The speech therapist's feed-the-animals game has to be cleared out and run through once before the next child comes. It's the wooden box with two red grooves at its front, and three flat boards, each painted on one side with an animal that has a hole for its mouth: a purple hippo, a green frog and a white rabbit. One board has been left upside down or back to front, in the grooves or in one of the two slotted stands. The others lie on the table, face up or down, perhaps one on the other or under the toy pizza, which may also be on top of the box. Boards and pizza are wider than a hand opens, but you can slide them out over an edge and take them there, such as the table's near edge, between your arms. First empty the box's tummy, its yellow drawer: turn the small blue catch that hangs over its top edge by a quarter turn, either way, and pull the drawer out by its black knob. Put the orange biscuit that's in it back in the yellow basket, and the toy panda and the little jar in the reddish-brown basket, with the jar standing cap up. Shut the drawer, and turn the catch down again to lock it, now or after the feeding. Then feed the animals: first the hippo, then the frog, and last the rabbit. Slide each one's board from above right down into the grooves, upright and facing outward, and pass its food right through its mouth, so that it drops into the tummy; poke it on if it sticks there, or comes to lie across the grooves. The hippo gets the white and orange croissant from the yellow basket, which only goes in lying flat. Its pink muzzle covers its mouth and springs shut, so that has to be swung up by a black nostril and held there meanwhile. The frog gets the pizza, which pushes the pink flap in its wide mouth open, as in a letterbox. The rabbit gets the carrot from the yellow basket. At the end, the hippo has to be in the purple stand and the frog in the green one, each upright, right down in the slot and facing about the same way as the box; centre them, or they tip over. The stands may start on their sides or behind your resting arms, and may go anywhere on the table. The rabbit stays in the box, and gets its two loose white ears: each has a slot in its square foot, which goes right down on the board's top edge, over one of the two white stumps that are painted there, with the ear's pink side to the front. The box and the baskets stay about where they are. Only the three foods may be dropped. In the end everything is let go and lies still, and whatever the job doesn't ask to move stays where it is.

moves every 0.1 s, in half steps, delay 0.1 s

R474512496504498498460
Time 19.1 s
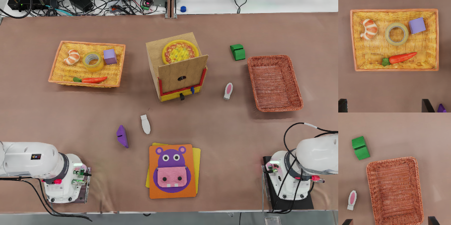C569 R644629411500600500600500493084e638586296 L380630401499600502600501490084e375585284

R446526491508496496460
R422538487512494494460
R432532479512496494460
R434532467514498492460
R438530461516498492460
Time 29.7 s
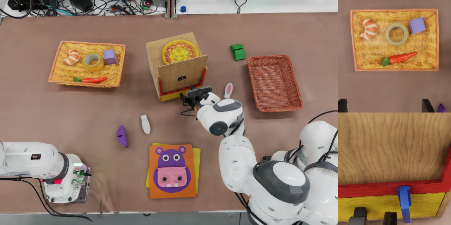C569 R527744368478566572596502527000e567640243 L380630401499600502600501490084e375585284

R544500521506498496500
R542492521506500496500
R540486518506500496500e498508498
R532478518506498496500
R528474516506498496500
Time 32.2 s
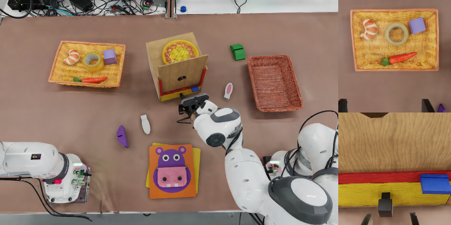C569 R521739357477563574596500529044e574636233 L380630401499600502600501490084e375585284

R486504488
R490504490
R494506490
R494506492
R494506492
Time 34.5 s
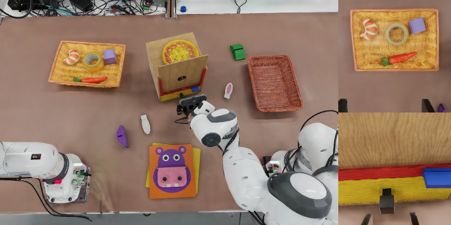C569 R521742358481566573597500525044e573635236 L380630401499600502600501490084e375585284

R474524538504494500500
R474522534506492500500
R476518528506492500500
R478516524506492500500
R478516524506492500500
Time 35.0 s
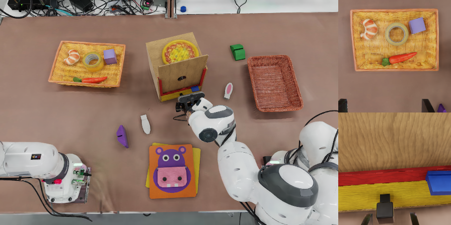C569 R519745362481566573597500525044e569637240 L380630401499600502600501490084e375585284

R478516524506492502500
R478516524504492502500
R480512522504494502500
R482508518504494502500
R482506514504494502500
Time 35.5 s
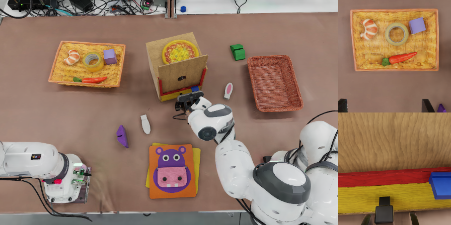C569 R519747364481566573597500525044e568639242 L380630401499600502600501490084e375585284

R482504510504494502500
R482504510504494500500
R482504510504494500500
R486504510504494500500
R490504508
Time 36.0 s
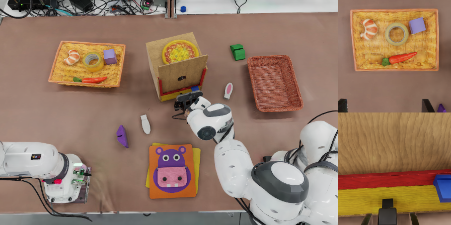C569 R517747364480565573596500526044e567641242 L380630401499600502600501490084e375585284

R496504506
hold
hold
R500498498
R502496496
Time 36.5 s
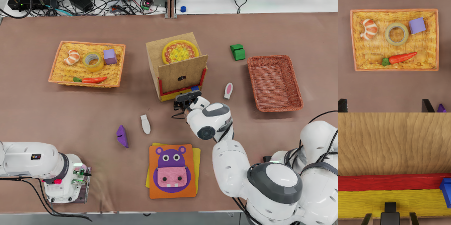C569 R516748366479564574596499528044e566644242 L380630401499600502600501490084e375585284

R502496496
R502496496
R502496496
R502496496
R502496496
R502496496
R502496496500500500460
R502496496500500500460
R502496496500500500460
R502496496500500500471
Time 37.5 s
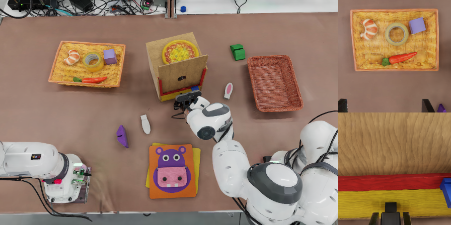C569 R516748366479564574596500528023e566644242 L380630401499600502600501490084e375585284

R504496498500502500477
R504496498500502500477
R504496498500502500477
R504496498
R504496498
R504496498
R504496498
R502496500
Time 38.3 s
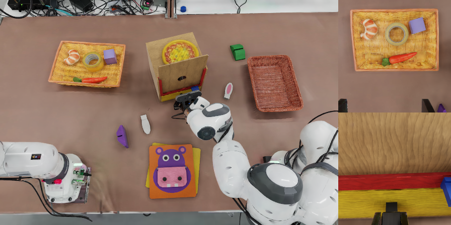C569 R516748365479564574596500528023e566644242 L380630401499600502600501490084e375585284

R502496502
R502496502
R502498504
R502498504
R502498504
R502498504
R502498504
R502498504
R502498504
R502498504
R502498504
R502498504
R506498490
R510498474
R519498448
